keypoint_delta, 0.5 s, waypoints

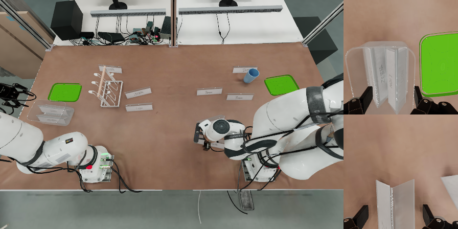R 222 929 156, 0 100 -1, 22 1 97, 88. L -923 761 382, 20 98 2, 12 -4 99, 71. Camera 936, -1 94 35, 100 1 0

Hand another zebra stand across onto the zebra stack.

R500500500499500496501499505 L507493496497505485499497494
